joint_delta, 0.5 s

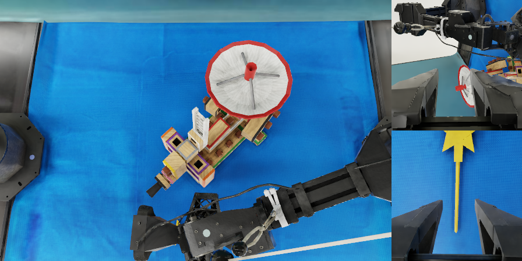R joints 20 32 -15 0 75 22, -166 -11 68, 3 -4 -100, 100 -5 3, 29. L joints -69 -10 3 66 82 6, -257 166 414, 15 -91 -39, -14 37 -92, 29. Camera -174 -5 791, 30 2 -95, 2 -100 -2

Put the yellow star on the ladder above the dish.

R495503497502475497499 L483497635526479381501
